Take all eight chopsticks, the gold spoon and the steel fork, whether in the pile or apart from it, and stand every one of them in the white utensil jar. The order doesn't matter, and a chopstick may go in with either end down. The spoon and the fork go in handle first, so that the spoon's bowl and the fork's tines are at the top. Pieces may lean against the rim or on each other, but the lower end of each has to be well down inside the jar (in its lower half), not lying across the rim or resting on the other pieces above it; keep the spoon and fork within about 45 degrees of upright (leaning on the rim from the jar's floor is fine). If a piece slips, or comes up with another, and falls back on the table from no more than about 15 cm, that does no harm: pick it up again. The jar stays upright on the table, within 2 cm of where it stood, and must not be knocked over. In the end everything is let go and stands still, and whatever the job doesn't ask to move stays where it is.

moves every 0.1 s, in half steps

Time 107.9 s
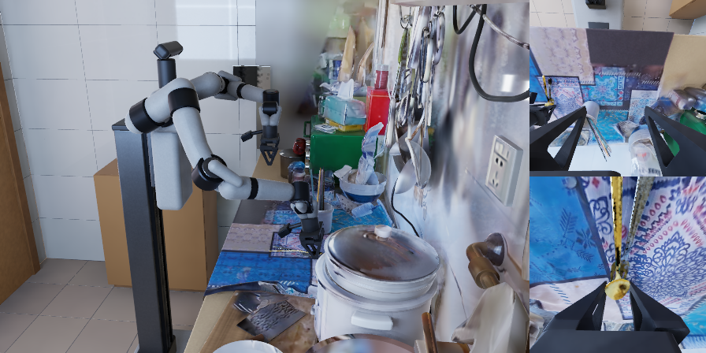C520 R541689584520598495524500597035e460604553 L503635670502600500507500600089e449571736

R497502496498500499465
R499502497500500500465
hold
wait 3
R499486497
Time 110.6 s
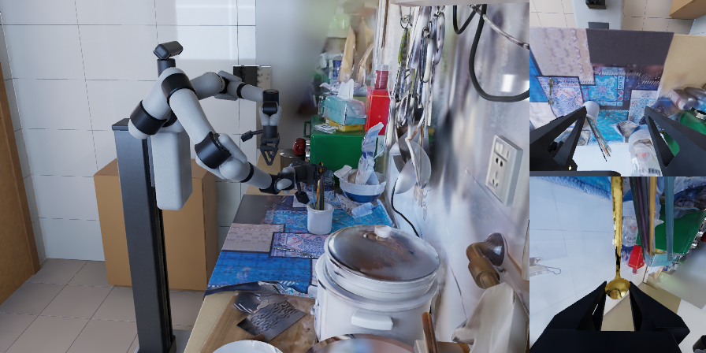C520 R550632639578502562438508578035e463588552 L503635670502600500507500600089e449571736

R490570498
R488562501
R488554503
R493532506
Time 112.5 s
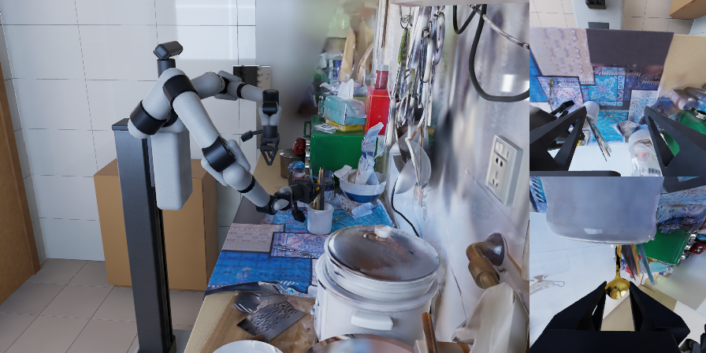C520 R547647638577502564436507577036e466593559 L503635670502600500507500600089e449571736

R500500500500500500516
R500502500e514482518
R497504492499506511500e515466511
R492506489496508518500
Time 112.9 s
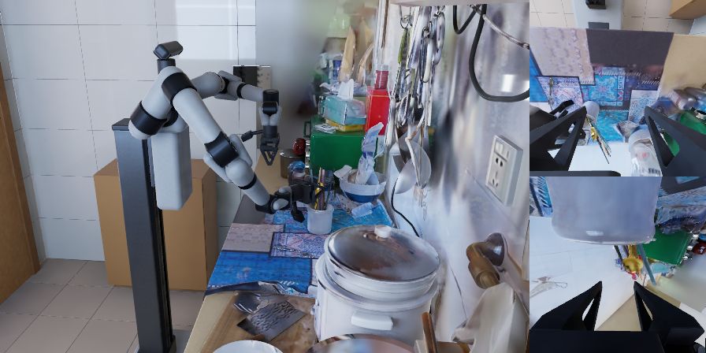C520 R547647638579505562438504578051e468588560 L503635670502600500507500600089e449571736

R480516467496522536500
R473532439495532553500
R461548422493536563500e478432457
R466550411492538565500e478438463
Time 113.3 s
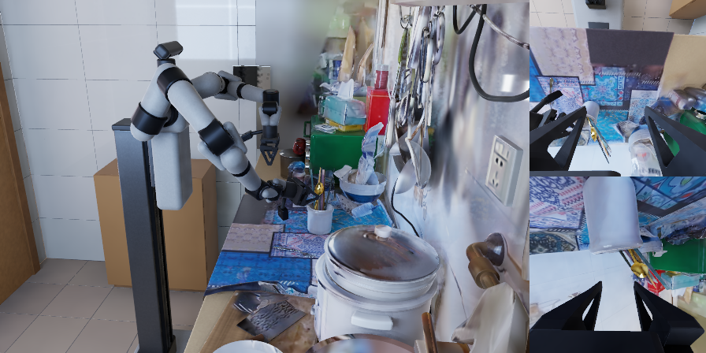C520 R541654628582538543459486590051e465578553 L503635670502600500507500600089e449571736

R465552411492538565473
R462558407492540565473
R465552409493540563486
R466552411493538563500
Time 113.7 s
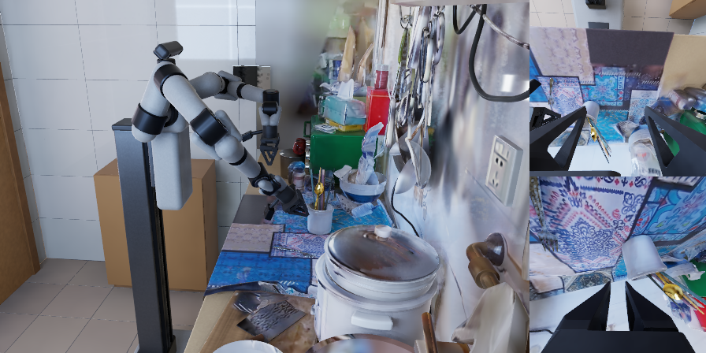C520 R534665612563575521493479597023e461570548 L503635670502600500507500600089e449571736

R465554415494538565500
R466556418494540565500
R471552420492540565500
R471550434492538565500
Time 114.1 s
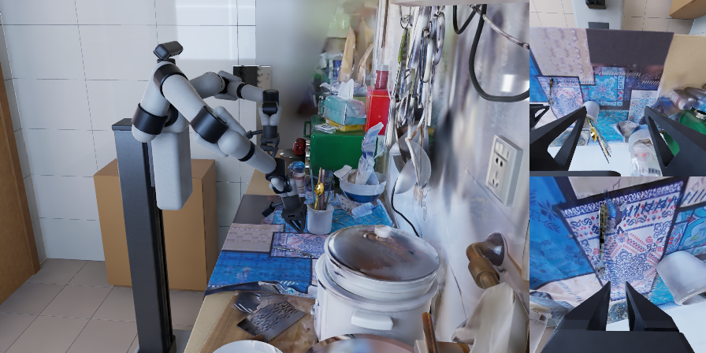C520 R529673595526597504529489595023e463570549 L503635670502600500507500600089e449571736

R472548460494532555500e522540519
R473548477496526547500e521548521
R474550490500516529500
R481548498499506511500
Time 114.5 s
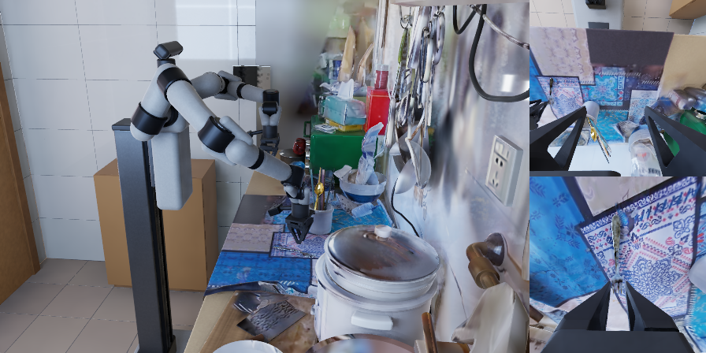C520 R527680591502600500545499590023e466577552 L503635670502600500507500600089e449571736

R488530503
R493516501
R493508497
R493506497
R493506497
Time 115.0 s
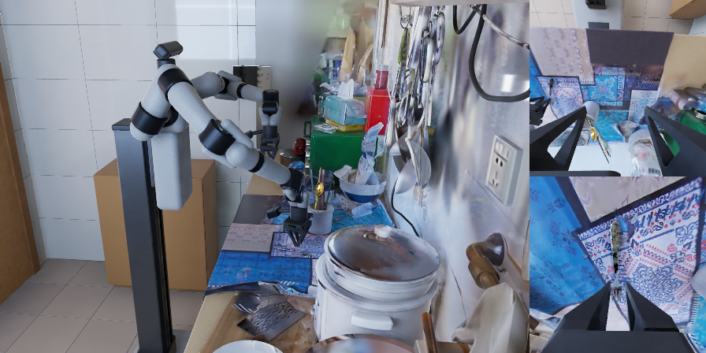C520 R525683591501600500544500590023e467579553 L503635670502600500507500600089e449571736

R495506497
hold
hold
hold
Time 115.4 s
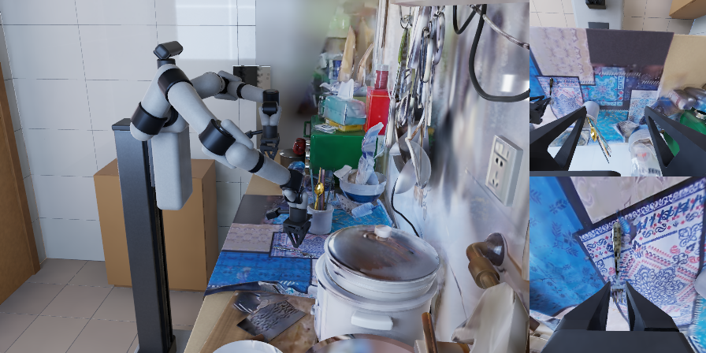C520 R525683591500600500544500590023e467579553 L503635670502600500507500600089e449571736

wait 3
R504512497500496500500
R506524496500494500500
R503528499
R496528505
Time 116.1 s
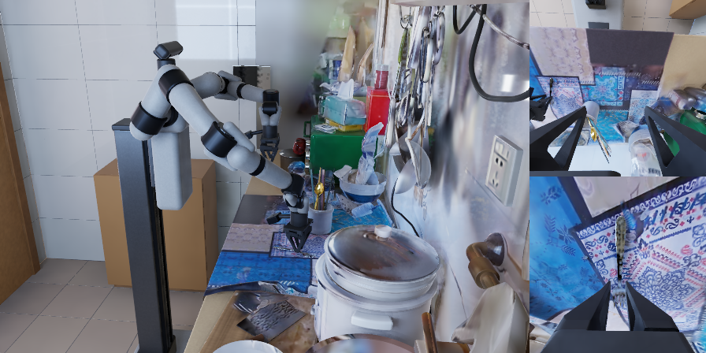C520 R526687590500600499543501590023e468581555 L503635670502600500507500600089e449571736

R497518507
R498514504
R499508502
R499506502
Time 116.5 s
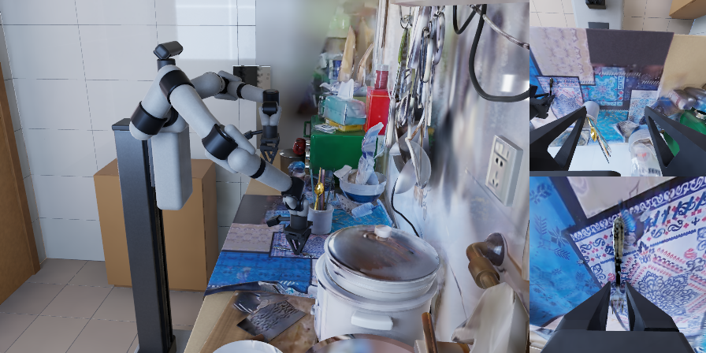C520 R526689590500600499543501590023e468583556 L503635670502600500507500600089e449571736

R497504501500498500476
R497504501500498500476
R497504501502498501489
R497504501501498503489
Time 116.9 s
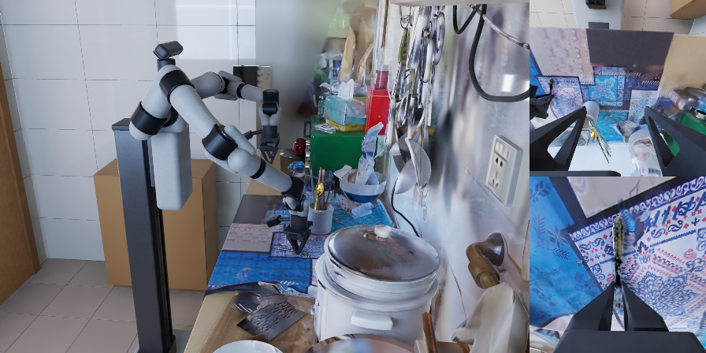C520 R526690591500600500542500591012e468583556 L503635670502600500507500600089e449571736

R498504499499500502489
R498504499
R497502501
hold
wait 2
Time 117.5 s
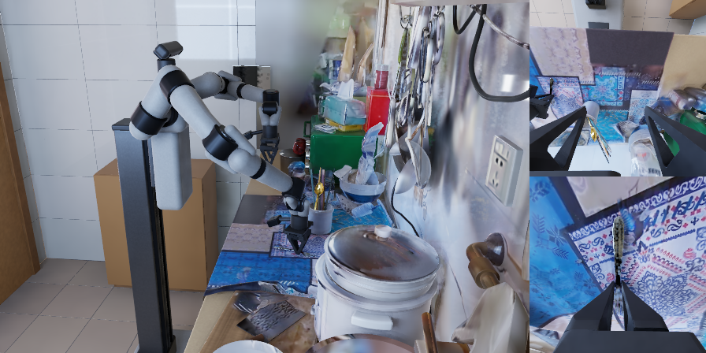C520 R526690591500600500542500591012e468583556 L503635670502600500507500600089e449571736

R498486499
R499470502
R514432518503488484490
R530402525505476469490
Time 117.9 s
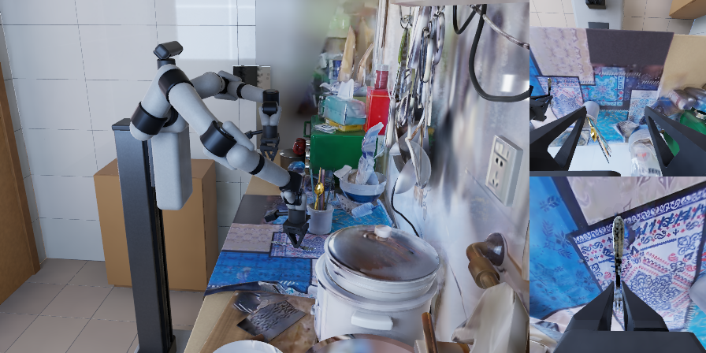C520 R525683595505600502536497593012e467578553 L503635670502600500507500600089e449571736

R547382546509462453490
R556380555508454444490
R549390565509448443490
R549398565510448441490e481470480
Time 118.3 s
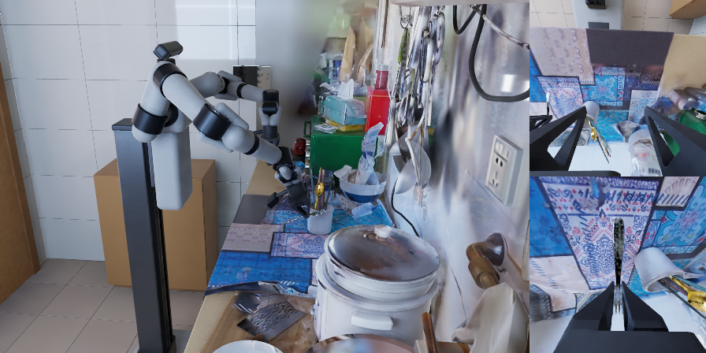C520 R535661608540590516497484599012e463567549 L503635670502600500507500600089e449571736

R545410565511448443490e483486483
R542420566511450443490
R543430569511450443490
R540436574513446444490
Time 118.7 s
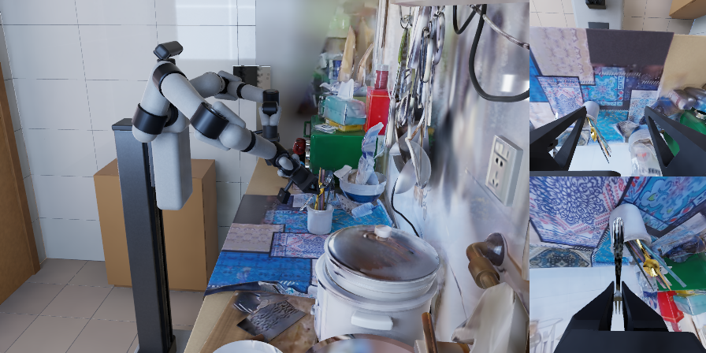C520 R545644623563565543454487588012e463567548 L503635670502600500507500600089e449571736

R535454576510446445490
R537464572509448447490
R529478565510454456490
R525486556509462462490
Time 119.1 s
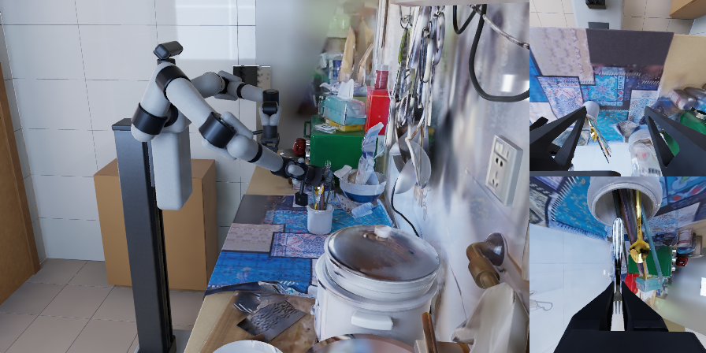C520 R551639636562539568424505565012e467575554 L503635670502600500507500600089e449571736

R521502536506476472490
R514522522503484484490
R508556502501492494490e519530540
R510576489e516534545
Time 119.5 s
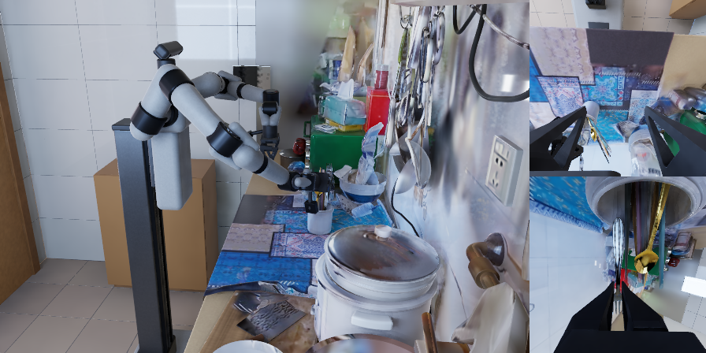C520 R555647638559531575420512558011e471583561 L503635670502600500507500600089e449571736

R503576488
R503562495
R503538499
R505518498e510504531
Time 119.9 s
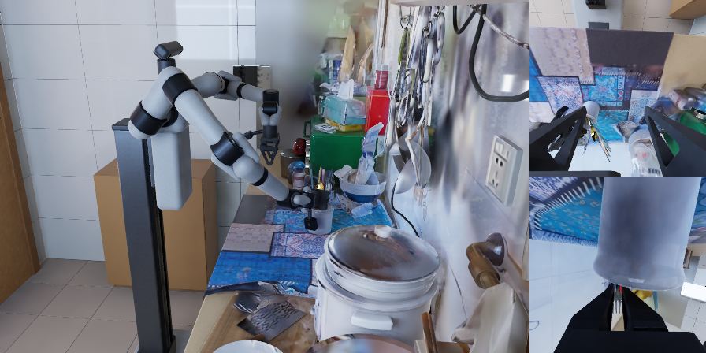C520 R555660636559531575420511559011e472590566 L503635670502600500507500600089e449571736

R504502500e511492523
R506492501
R508484502
R509486500
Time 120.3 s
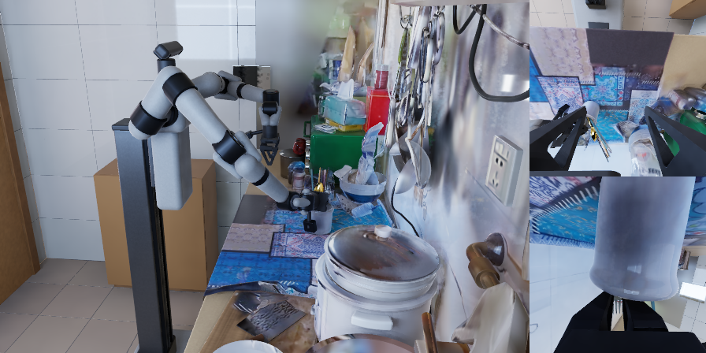C520 R554661637558532575419511558011e473590569 L503635670502600500507500600089e449571736

R507488499
R505490498
R504496497
hold
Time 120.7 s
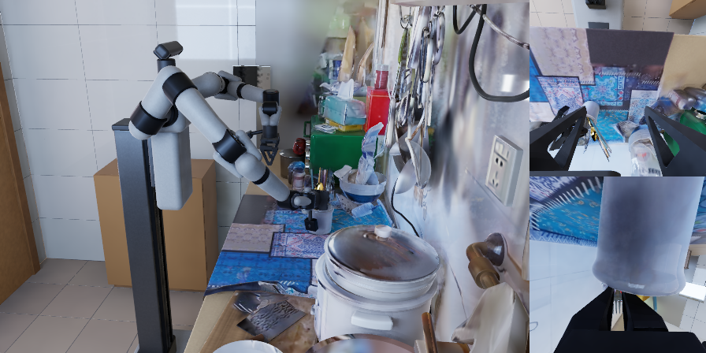C520 R555660637558531575419512558011e473589569 L503635670502600500507500600089e449571736

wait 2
R501500498500500500519
R501500498500500500519
R493498492498506508515
R484496482495512515500e498456481
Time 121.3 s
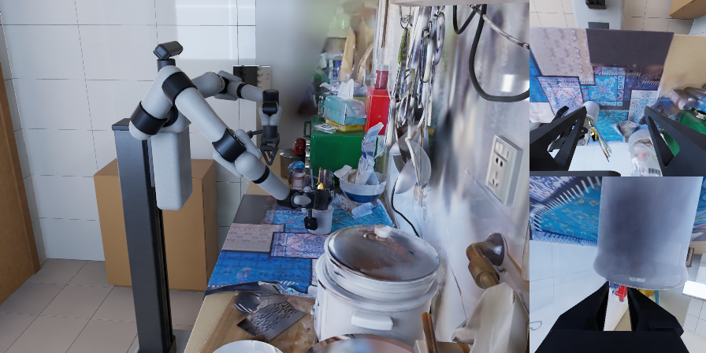C520 R554659636559532574421508560028e472587567 L503635670502600500507500600089e449571736

R459490456488524530500e486416449
R442486431483534541500
R442476422483532536500
R447480420483528532500
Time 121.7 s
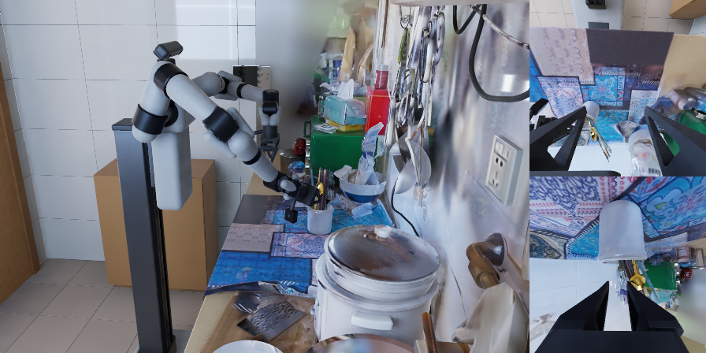C520 R543656625561554558434495575028e468570557 L503635670502600500507500600089e449571736

R458490443487520523500
R471494467491512514500
R485500484497506507500
R487506494
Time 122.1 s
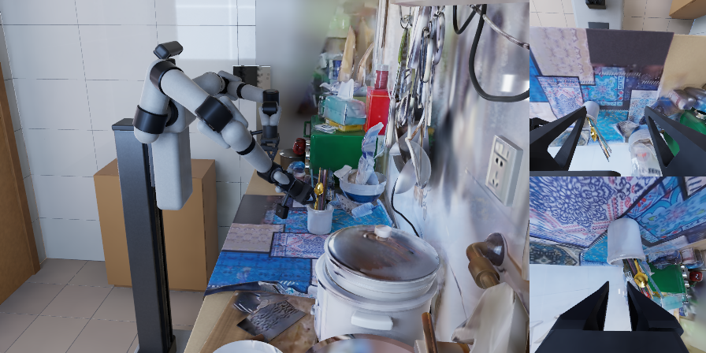C520 R539653620561561551440493580028e464563553 L503635670502600500507500600089e449571736

R494508495
R493508497
R493508497
R493508497
R493506497
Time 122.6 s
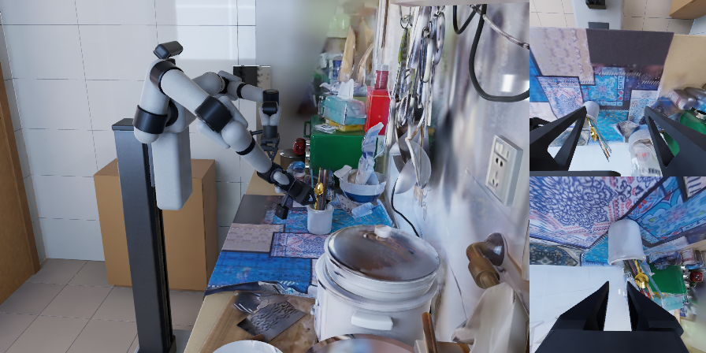C520 R539654619560562550440493580028e464563553 L503635670502600500507500600089e449571736

R496504500
hold
hold
hold
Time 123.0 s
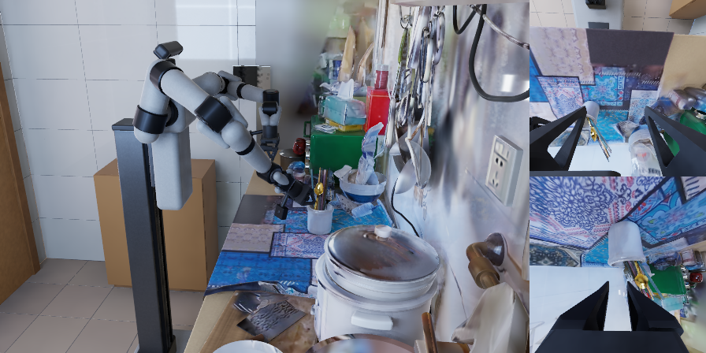C520 R539654619560562550440493580028e464563553 L503635670502600500507500600089e449571736

hold
hold
hold
hold
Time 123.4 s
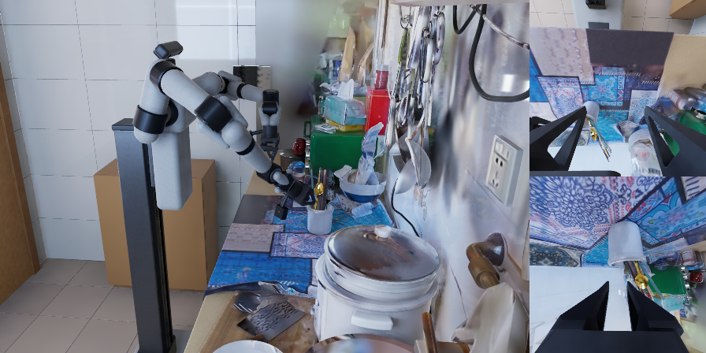C520 R539654619560562550441493580028e464563553 L503635670502600500507500600089e449571736

hold
hold
hold
hold
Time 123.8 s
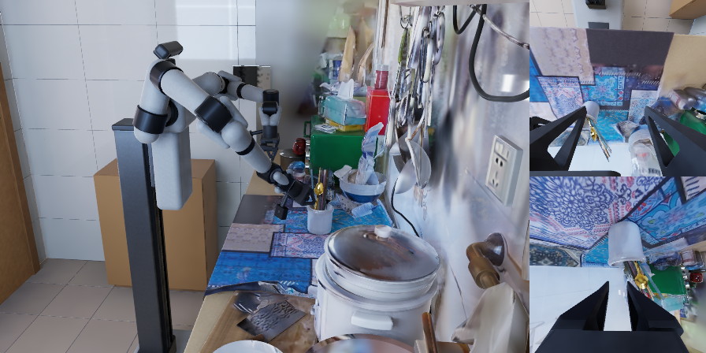C520 R539654619560562550440493580028e464563553 L503635670502600500507500600089e449571736

done
